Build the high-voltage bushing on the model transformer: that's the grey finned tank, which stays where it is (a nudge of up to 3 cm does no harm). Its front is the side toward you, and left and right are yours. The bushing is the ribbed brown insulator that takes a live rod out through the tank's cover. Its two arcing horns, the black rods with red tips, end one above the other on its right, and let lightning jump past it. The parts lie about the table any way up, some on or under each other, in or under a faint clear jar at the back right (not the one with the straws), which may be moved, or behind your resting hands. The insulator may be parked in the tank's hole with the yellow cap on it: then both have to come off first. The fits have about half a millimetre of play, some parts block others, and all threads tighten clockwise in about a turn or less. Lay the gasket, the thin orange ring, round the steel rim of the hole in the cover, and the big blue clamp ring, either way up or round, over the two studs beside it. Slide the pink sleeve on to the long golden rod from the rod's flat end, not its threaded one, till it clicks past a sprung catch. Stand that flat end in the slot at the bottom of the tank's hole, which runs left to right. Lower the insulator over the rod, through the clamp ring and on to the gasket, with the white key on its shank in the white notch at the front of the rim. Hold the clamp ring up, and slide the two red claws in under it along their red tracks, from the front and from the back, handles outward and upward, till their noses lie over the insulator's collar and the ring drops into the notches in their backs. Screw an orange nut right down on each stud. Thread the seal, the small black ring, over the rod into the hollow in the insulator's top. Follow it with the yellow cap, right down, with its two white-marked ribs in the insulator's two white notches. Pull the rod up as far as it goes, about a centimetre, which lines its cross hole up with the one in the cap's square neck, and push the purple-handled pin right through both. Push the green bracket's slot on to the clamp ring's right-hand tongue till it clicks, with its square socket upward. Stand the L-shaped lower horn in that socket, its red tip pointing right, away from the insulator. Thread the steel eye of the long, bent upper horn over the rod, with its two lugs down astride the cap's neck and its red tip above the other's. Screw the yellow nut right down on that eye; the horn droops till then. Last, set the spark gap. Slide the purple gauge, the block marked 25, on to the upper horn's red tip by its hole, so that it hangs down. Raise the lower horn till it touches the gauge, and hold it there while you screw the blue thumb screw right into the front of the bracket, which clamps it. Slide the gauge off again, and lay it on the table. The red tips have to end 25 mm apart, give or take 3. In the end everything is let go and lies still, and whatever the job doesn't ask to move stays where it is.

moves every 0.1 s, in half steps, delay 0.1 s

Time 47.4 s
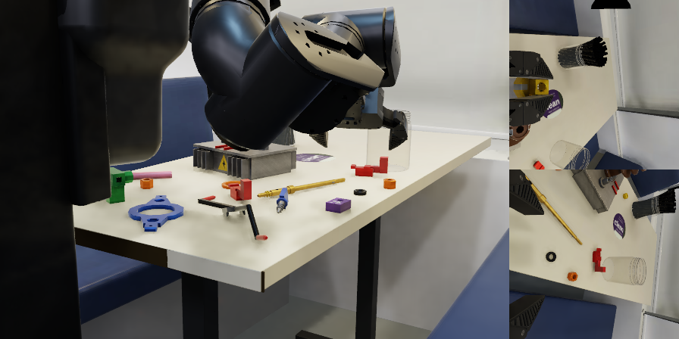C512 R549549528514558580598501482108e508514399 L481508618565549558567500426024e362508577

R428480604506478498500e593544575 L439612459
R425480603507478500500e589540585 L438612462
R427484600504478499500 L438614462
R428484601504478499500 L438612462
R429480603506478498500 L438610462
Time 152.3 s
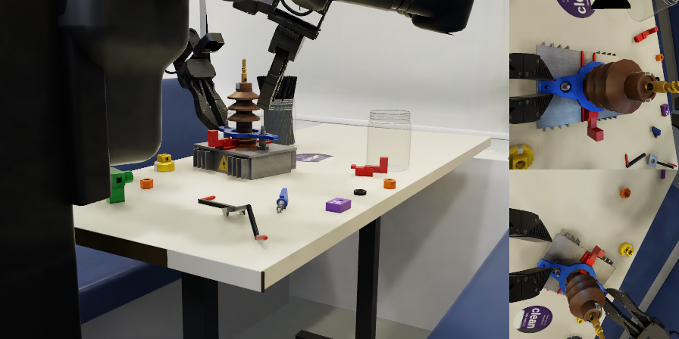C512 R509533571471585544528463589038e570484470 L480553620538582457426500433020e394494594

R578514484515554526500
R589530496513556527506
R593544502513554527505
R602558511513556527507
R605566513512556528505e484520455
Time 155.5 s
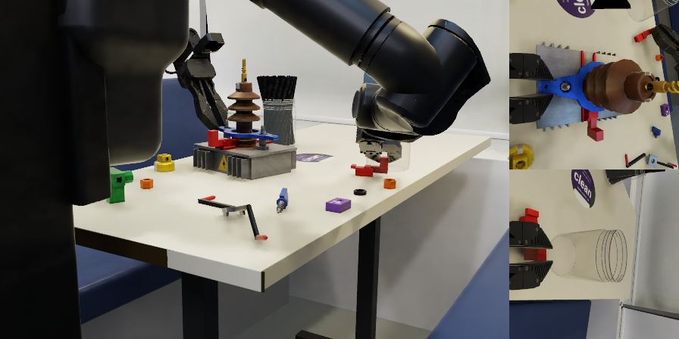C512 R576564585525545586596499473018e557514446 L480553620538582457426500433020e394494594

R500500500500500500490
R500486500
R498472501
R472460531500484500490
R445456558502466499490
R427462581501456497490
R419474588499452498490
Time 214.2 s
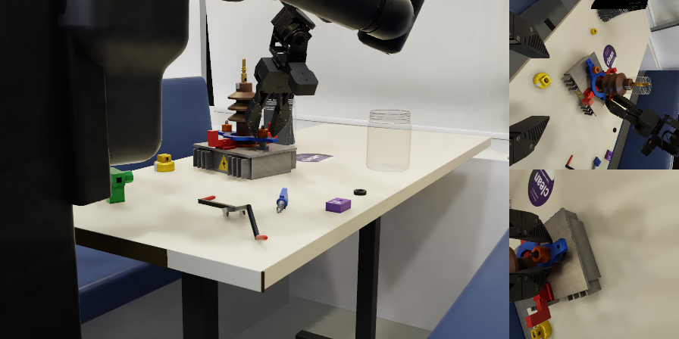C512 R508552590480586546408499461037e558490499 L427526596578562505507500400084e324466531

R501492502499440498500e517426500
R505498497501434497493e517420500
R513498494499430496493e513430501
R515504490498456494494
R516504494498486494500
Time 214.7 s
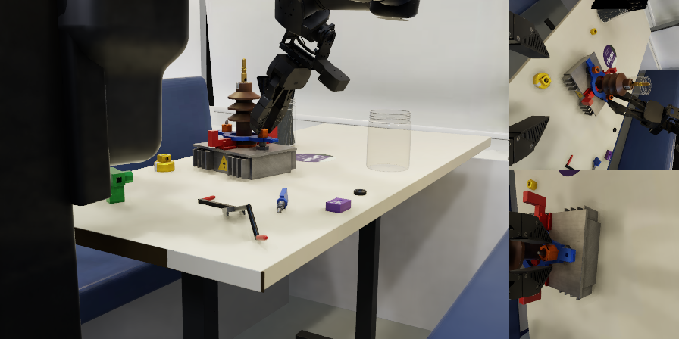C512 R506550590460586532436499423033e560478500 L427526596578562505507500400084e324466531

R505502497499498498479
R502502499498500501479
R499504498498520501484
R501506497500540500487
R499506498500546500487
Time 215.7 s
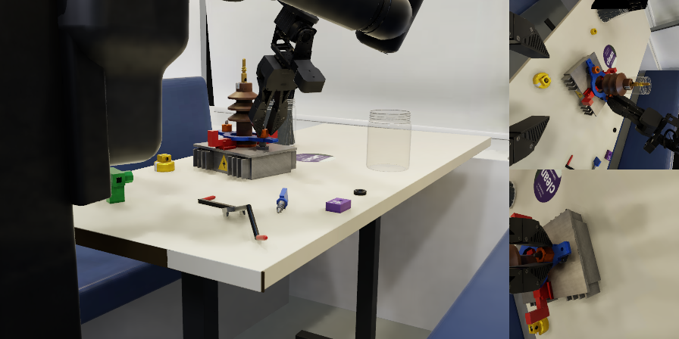C512 R508551590481586547408501461024e557491499 L427526596578562505507500400084e324466531

R500508500498550501490
R500500500500500500490
R500500500500500500490
R503498501498512501490
R502500499500508500490
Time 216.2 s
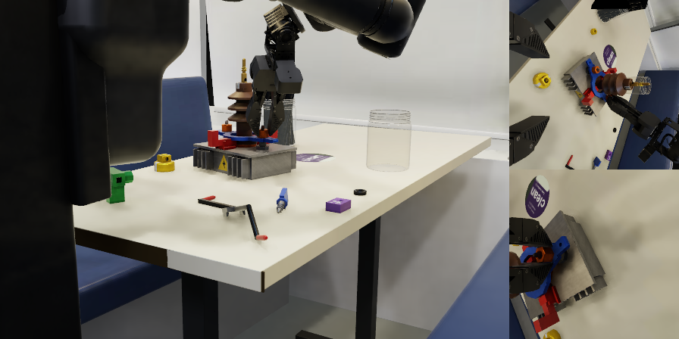C512 R507551590491586549402500481024e557493498 L427526596578562505507500400084e324466531

hold
hold
hold
hold
R502500499500500500514
R502500499500500500510
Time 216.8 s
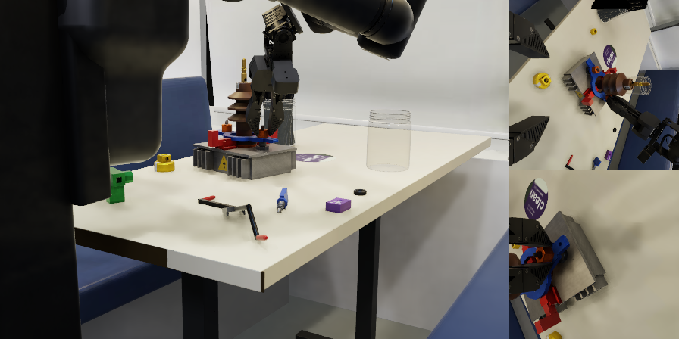C512 R507551590492586550401500483024e557493498 L427526596578562505507500400084e324466531

R500500500500500500507
hold
hold
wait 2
R498488494
R501476487
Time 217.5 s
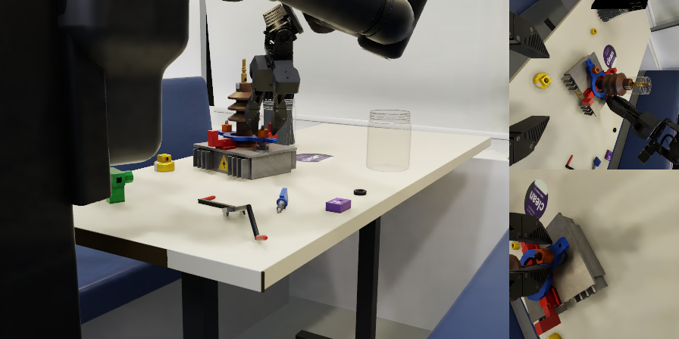C512 R508551589492586550401500484032e558493497 L427526596578562505507500400084e324466531

R519468471497504499500
R533468456493508500500
R559498441484516501510
R580528432477522501510
R591544427472526502514
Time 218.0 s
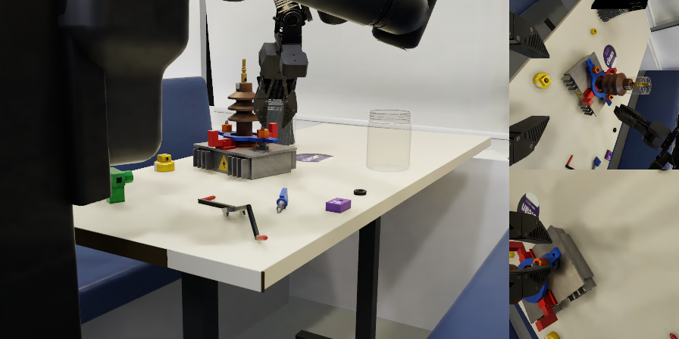C512 R515547579494590543400498491036e562489491 L427526596578562505507500400084e324466531

R591544427472526502510
R591544427474526501513
R592544426474526501509e513506458
R591544424472528502513e509508463
R587544425472528505509
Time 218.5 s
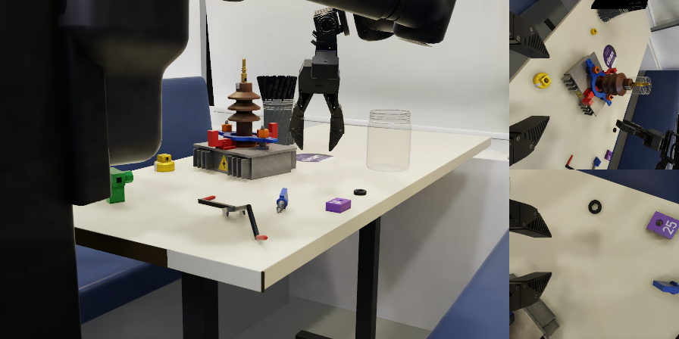C512 R537557560500598521401497514054e567488481 L427526596578562505507500400084e324466531

R582542428473526503512
R581540434477524501508
R558528454483516500508
R538518470488510501505
R515506487496506501500
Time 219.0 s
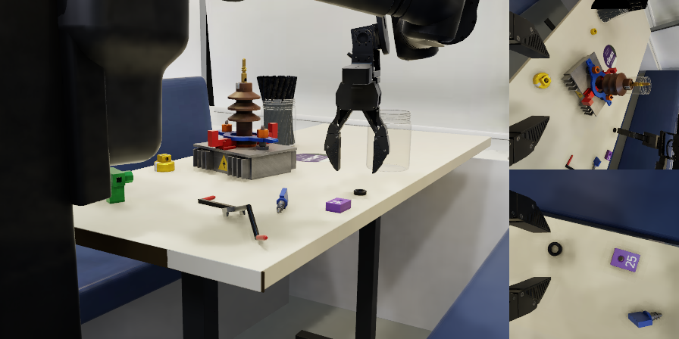C512 R554566545500600502405500532068e568488476 L427526596578562505507500400084e324466531

R507502496
hold
hold
hold
R502504499500490500494
R502506499500480500494
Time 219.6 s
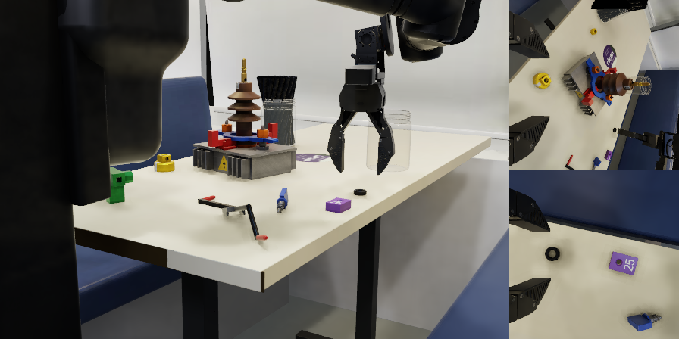C512 R556566544500600500405500532069e568488476 L427526596578562505507500400084e324466531

R501510502500464500480
R499512503500450500483
R498522504498456501480
R496526505498468501487
R505524504501480497492
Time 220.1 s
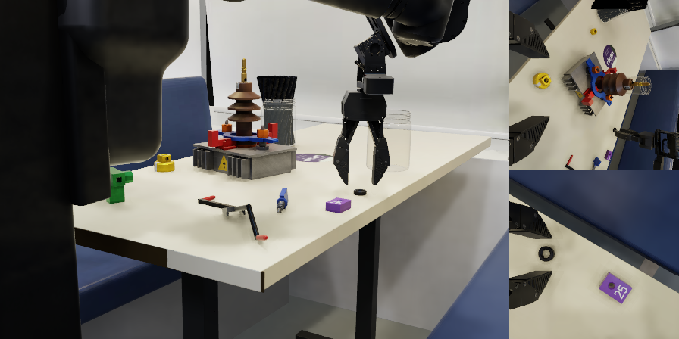C512 R555570543499600500400499503049e566487483 L427526596578562505507500400084e324466531

R502524503501492497500
R496518501e501494502
R494508499e503488501
R503498501500500500471
R503498501500500500471
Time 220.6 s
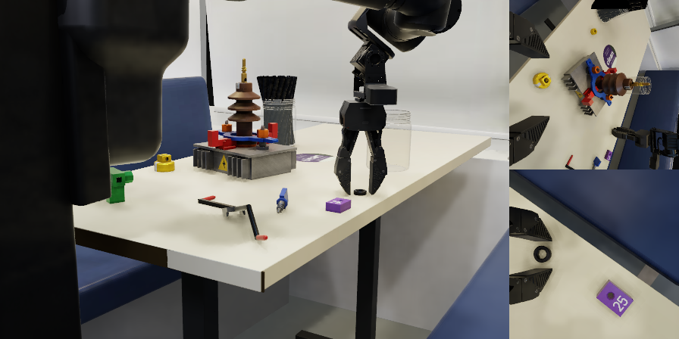C512 R555575544500600500400500495038e567484484 L427526596578562505507500400084e324466531

R502500499500500500478
R500500500500500500488
R500500500500500500489
R500500500500500500488
R500486500
R498470501
R483446521500512500490
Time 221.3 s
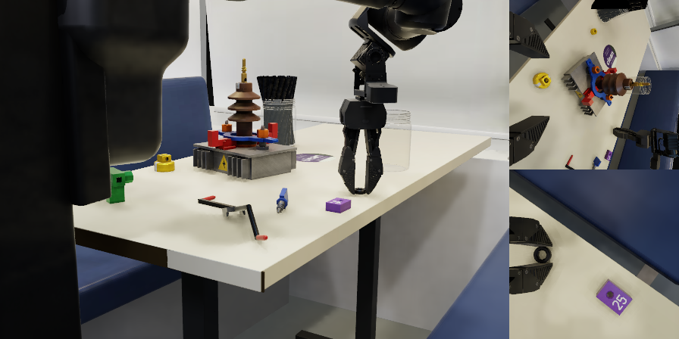C512 R555574543500600500400500495025e567483484 L427526596578562505507500400084e324466531

R465432541500524500490e498434526
R453424558501534497490e493424533
R449418563499540496490
R441418566499540496490
R439420567499538496490
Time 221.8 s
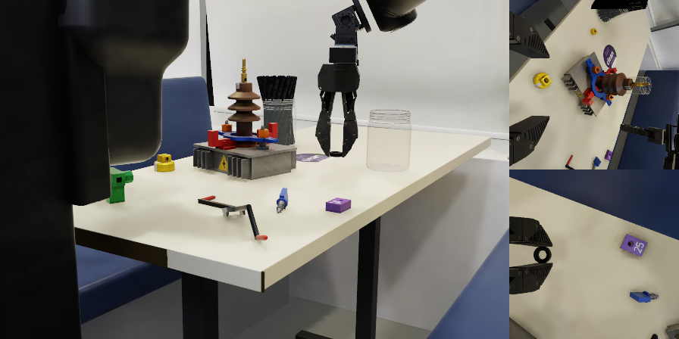C512 R543556556499600500403499523025e565469490 L427526596578562505507500400084e324466531

R434420566501538497490
R432420567502540499490e480470531
R430418569500538500490e476474536
R426418569501538502490
R427418571502540499490
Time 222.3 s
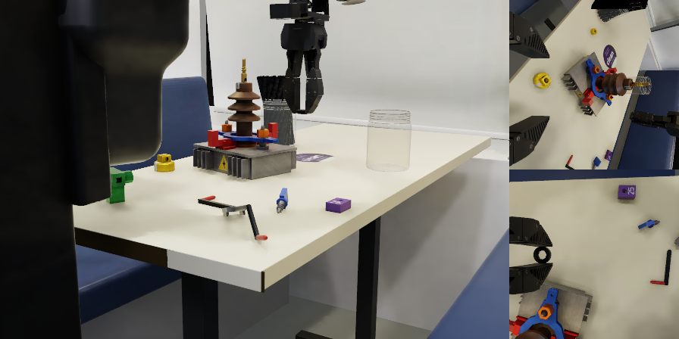C512 R527536572500600499418500557025e560459499 L427526596578562505507500400084e324466531

R429416570502540499490
R427416571502538499490
R428414572502540499490
R428416572502540499490
R428414572503540498490
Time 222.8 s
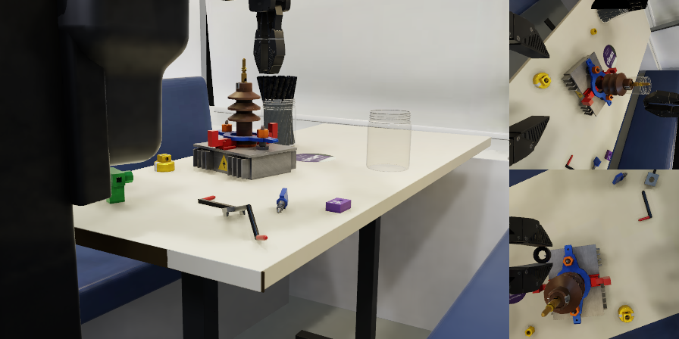C512 R509516589500600498445501583025e547449511 L427526596578562505507500400084e324466531

R435436565503534498490
R441458556502530499490
R468490531500516500490
R488508511
R502510503e499492498
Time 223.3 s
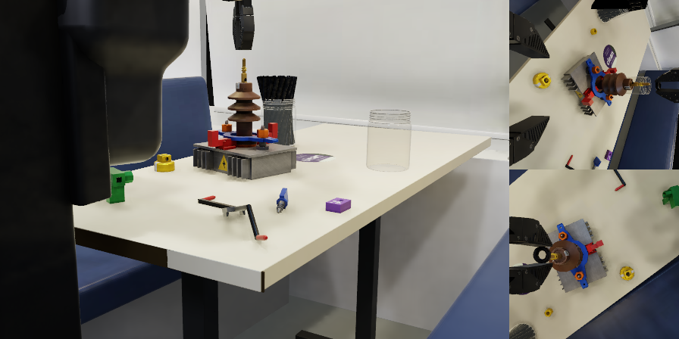C512 R497505601500600499466501594025e532444521 L427526596578562505507500400084e324466531

R501506502e498490497
R504498502
hold
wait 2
R498504504
R496508505502502499490
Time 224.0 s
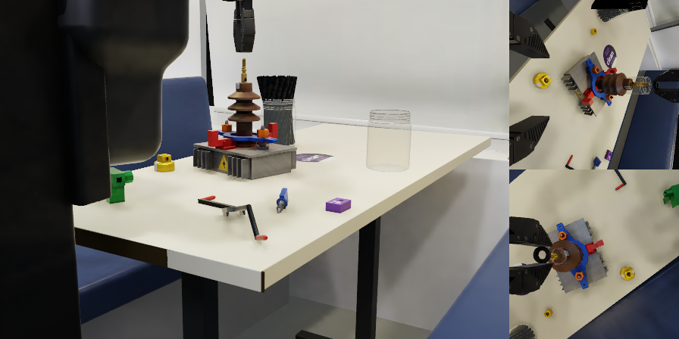C512 R497506601500600499466501594025e532443520 L427526596578562505507500400084e324466531

R498508504
R497510502
R497512502502498499490
R497510502
R497510499
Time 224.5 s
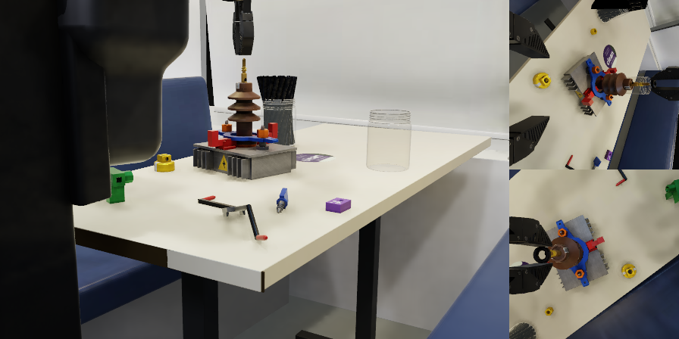C512 R496508603501600501467500594025e531444521 L427526596578562505507500400084e324466531

R500512500
R499510498
R500510500
R500512500
R500510500e499494498
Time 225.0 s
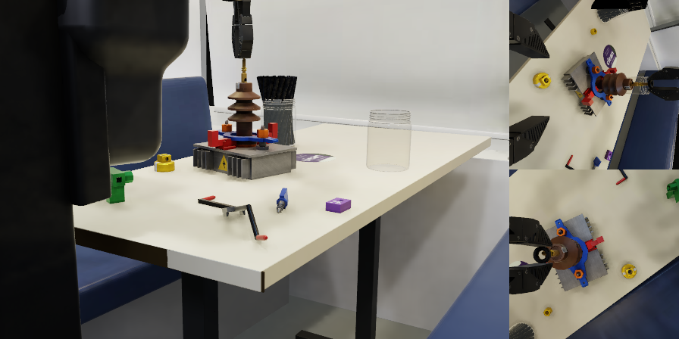C512 R496510603501600501466500594025e531444521 L427526596578562505507500400084e324466531

R502510499e501494497
R503510501
R500508500
R499510498
R499512498
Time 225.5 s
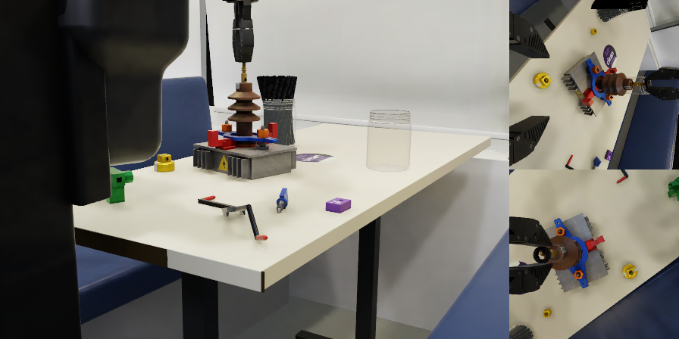C512 R496512603501600501466500594025e531444521 L427526596578562505507500400084e324466531

R499510498
R500510500
R500512500
R500510500
R500510500
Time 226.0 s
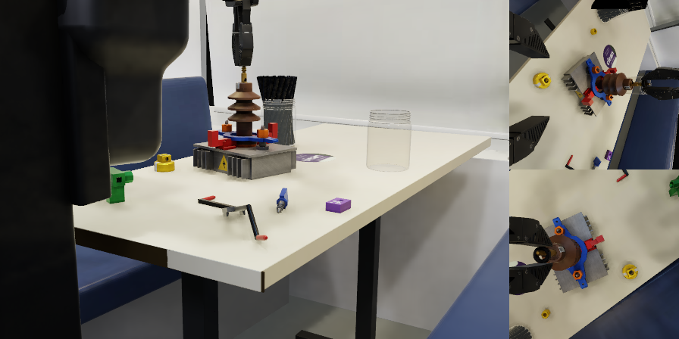C512 R496514603501600501466500594025e531445521 L427526596578562505507500400084e324466531

R500512500
R502512499
R500500500
hold
hold
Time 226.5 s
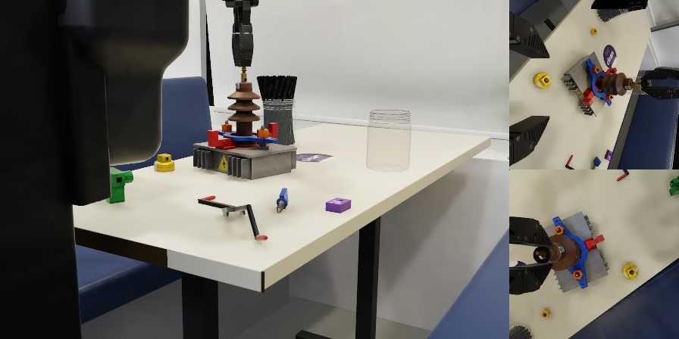C512 R496514603501600501466499594025e532445521 L427526596578562505507500400084e324466531

hold
hold
R500506500
R500510500
R500512500
R500500500
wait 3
R501490497
R503480493
R502486496
R502500499
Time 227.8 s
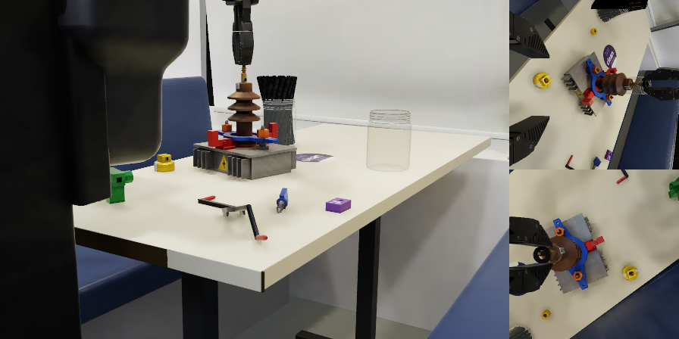C512 R496513602501600500466500594025e531444521 L427526596578562505507500400084e324466531

R499504498
hold
hold
hold
R502504499
R504508499
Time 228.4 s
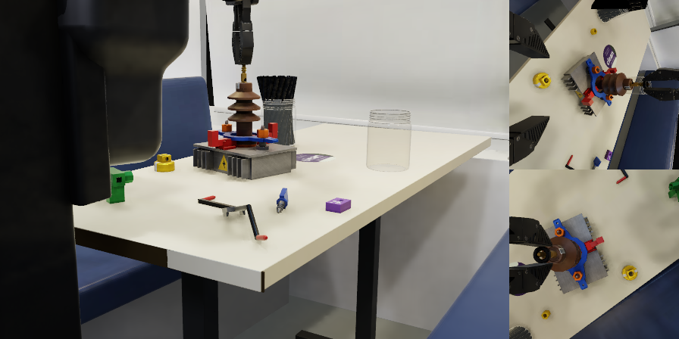C512 R496513602501600501466500594025e532444521 L427526596578562505507500400084e324466531

R503508498
R502510499
R500512500
R500510500
R500510500
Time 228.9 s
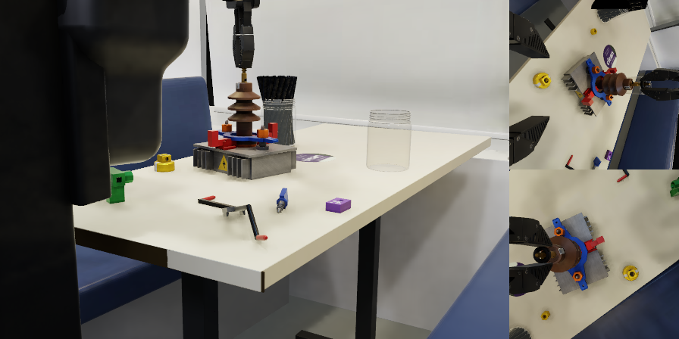C512 R497515602501600501466500594025e532445521 L427526596578562505507500400084e324466531

R500510500
R500510500
R500510500
R500510500
R499510498
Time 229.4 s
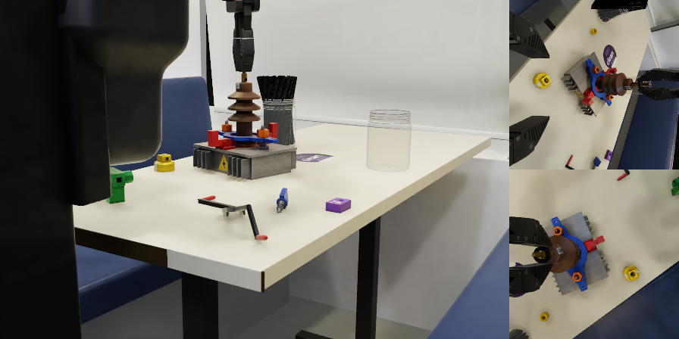C512 R497518602501600501466500594025e533446521 L427526596578562505507500400084e324466531

R500510500
R502512499
R502508499
R502508499
R500510500e505516504
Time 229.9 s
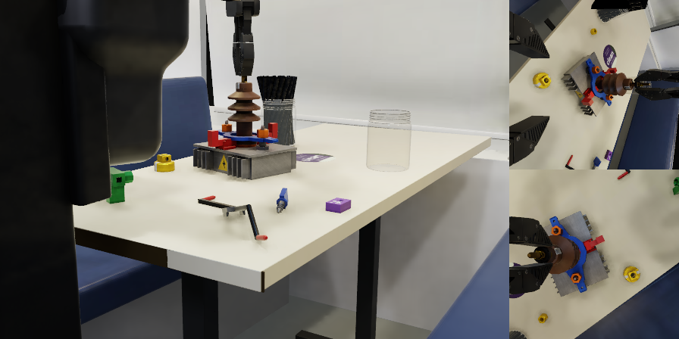C512 R497520602501600501466500594025e533447521 L427526596578562505507500400084e324466531

R500510500e505516504
R499510498
R500510500
R500508500
R500510500
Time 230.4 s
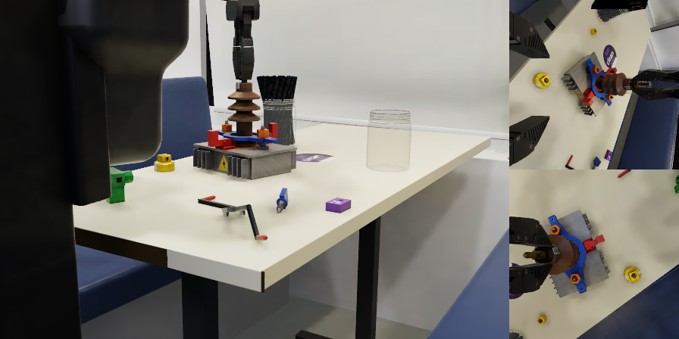C512 R497522602501600501466500594025e534449521 L427526596578562505507500400084e324466531

R500510500
R502510499
R502504499
hold
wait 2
R500502500498500501514 L508522504501506497500
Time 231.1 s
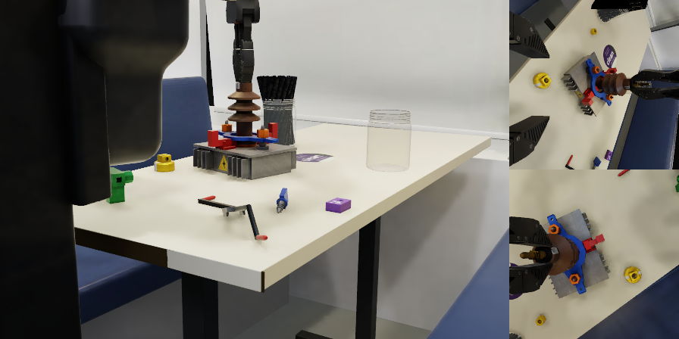C512 R497523602501600501466500594025e534450522 L427526596578562505507500400084e324466533

R500502500498500501506 L517544508499512496500
R500490500 L529580512497520492500
R499474498 L539604515497526492500
R516458506502506503500 L539620515494528492506
R534448515504512507500 L540620516496528491506
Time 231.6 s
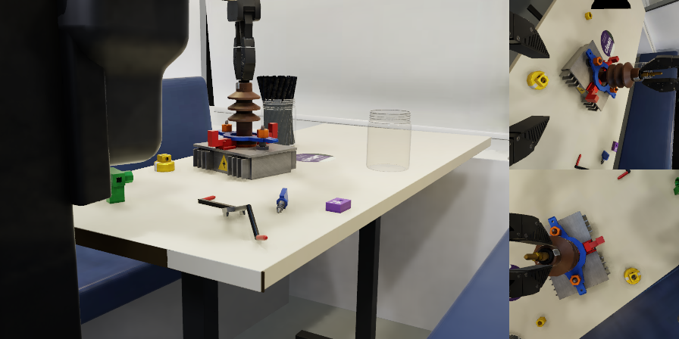C512 R497521602500600500467500594031e536449520 L435542599582556492490501401085e329473549

R563470489508526519508 L534618518497526492506
R577496460512538528508 L530612516498526494500
R575510421511542531513 L518582512498518497500
R553512399510540532509e619540372 L511556509497510499500
R544512391508540530513e604552360 L502528506
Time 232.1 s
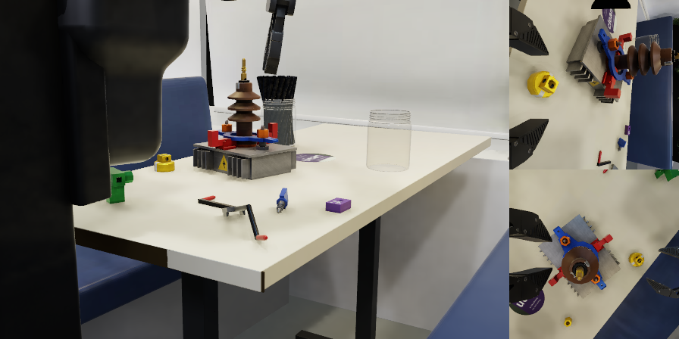C512 R512518593482598511496488599041e554450503 L444565603583550474469501405091e346485574

R543512392511540531509 L500512500
R542512390511540531512
R546512389511540531509
R547512391511540531512
R550512392510542529509
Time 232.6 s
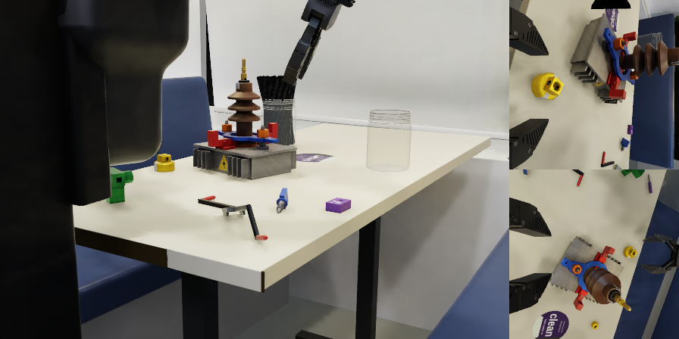C512 R524522566463588530536483592057e571462464 L444568603582550473468501405091e348487576

R550514392510542529512
R548512393511542531509
R551514393510542532512
R551516393510542532509
R547516398509542528512e393480360
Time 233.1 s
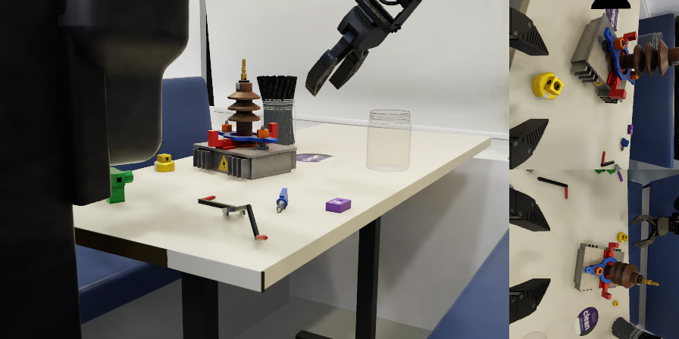C512 R536524540456573553570490571072e561470420 L444568603582550473468500405091e348487576

R545516405508540526508e392464387
R533516427503526519507
R523512451502518513500
R511504481502508506500
R506502494
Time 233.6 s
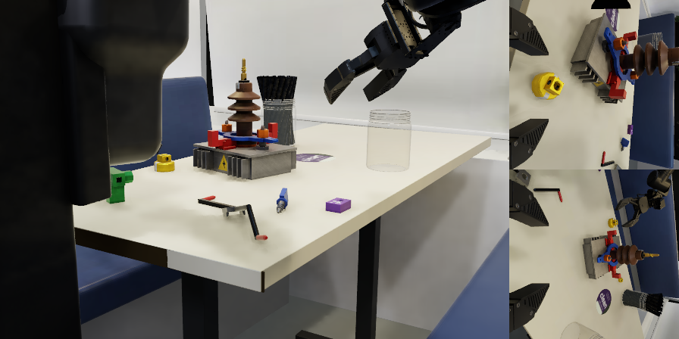C512 R544527523460562568586500551083e542467398 L444568603582550473468500405091e348487576

hold
hold
hold
L504502499500500500494
L509506499500498500494
L519512497502498499477
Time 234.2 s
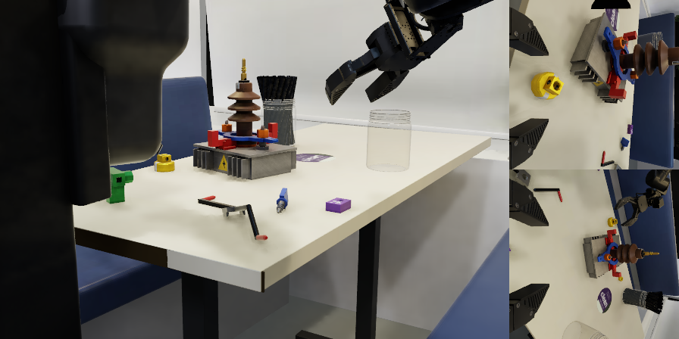C512 R544527522460561568586500551084e541467397 L444568603582550473468500405089e348487576

L528518491500498500479
L531520489500498500481
L528520488500498500491
L516512492
L507504496
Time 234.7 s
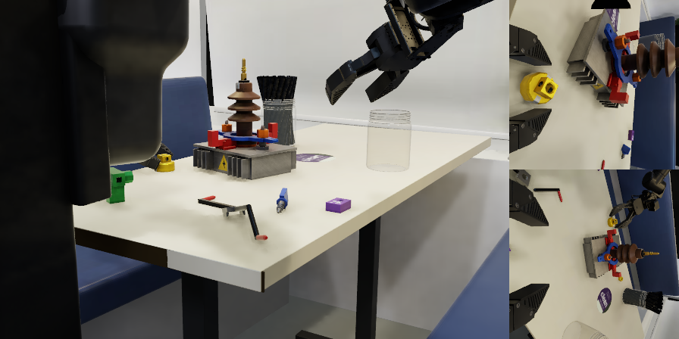C512 R544527522460561568586500551084e541467397 L451572602583549475470501404065e351489578

L500502500501500502471
L500500500501500502471
L501498502500500500478
L501498504502500499489
L499498503502500499489
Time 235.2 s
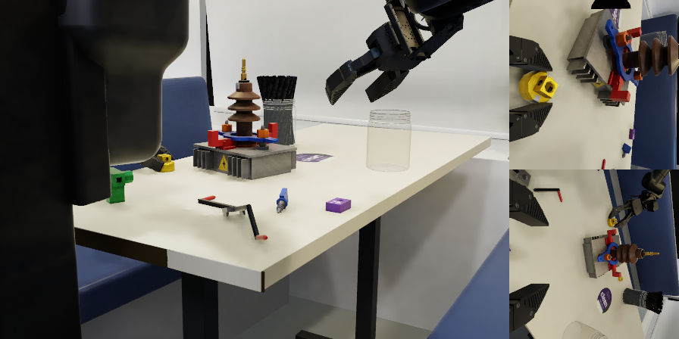C512 R544527522460561568586500551084e541467397 L451572601583550474470500405048e351489578

L501498502500500500489
L501486502
L503472501
L517438503
L533416502
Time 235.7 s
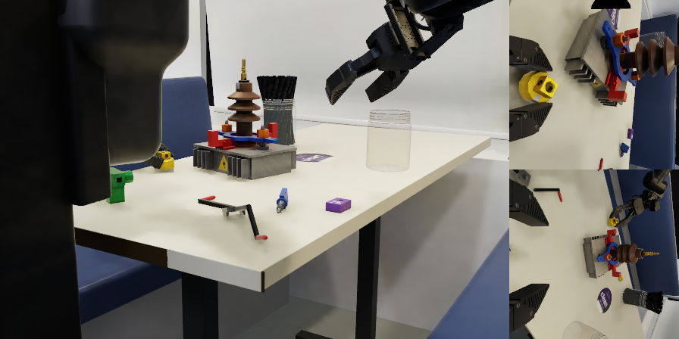C512 R544527522460561568586500551084e541467397 L451569601582551474470499405048e350488577

L553392503
L563384504
L567380503
L566382501
L563382501
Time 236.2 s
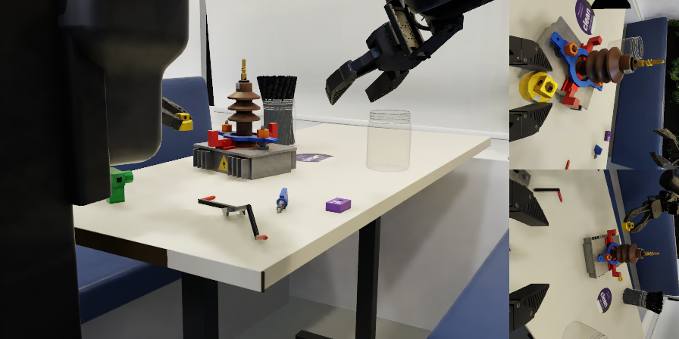C512 R544527522460561568586500551084e541467397 L464545601582551474470499404048e347481576

L563382501
L566382501
L566382501
L564382503
L563384501e540490531
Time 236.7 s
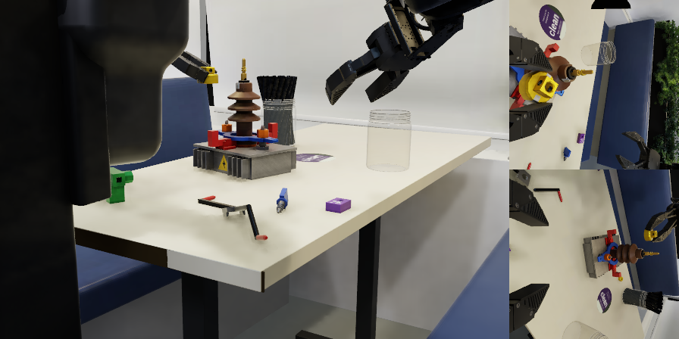C512 R544527522460561568586500551084e541467397 L479518601582550474470499405048e352477581

L566386501e551492536
L570388504
L568444505
L565494507
L534532504
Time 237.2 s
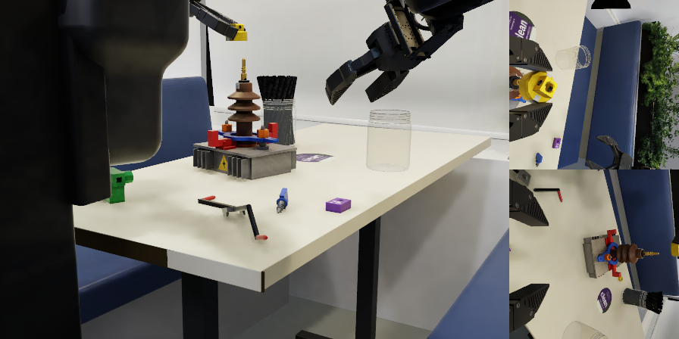C512 R544527522460561568586500551084e541467397 L495497601583550474470501405048e364473588

L509540503
L499524506
L498510504
L499498506
L498498504
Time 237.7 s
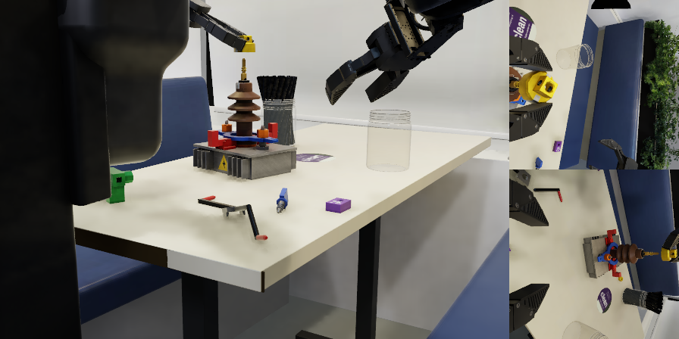C512 R544527522460561568586500551084e541467397 L499503601583550474470500405048e367476590

L498498504
L499498506
L498498504
hold
L499498503
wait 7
L498504504500502500490
L499508506
L499514506
L498516501499502503490
L498516501
L500516500
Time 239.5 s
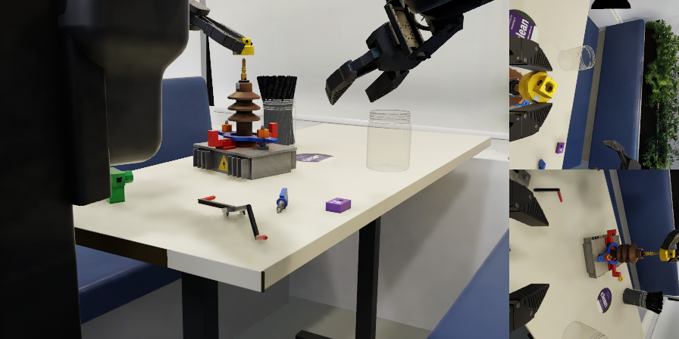C512 R544527522460561568586500551084e541467397 L498505602582551474469501405048e367476590

L502516499
L501516497
L502516499
L502516499
L500516500
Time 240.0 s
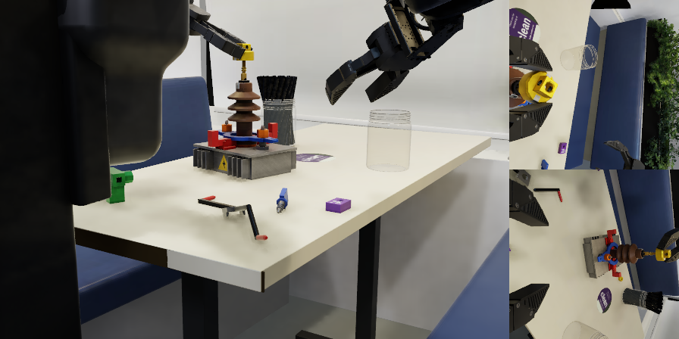C512 R544527522460561568586500551084e541467397 L498508602582551473469501405048e367477590

L500516500
L500518500
L500518500
L500516500
L500516500
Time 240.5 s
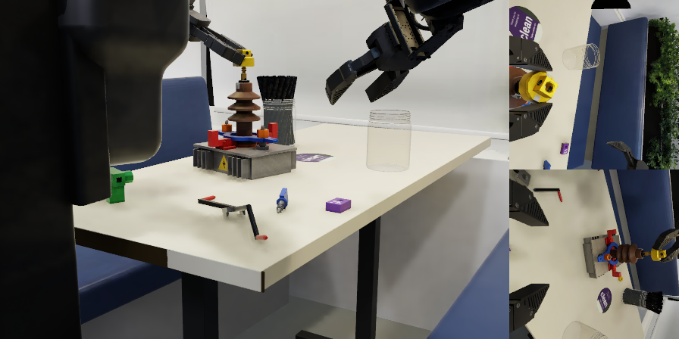C512 R544527522460561568586500551084e541467397 L498512602582551473468501405048e367478590

L500516500
L500516500
L499516503
L499516503
L500518500
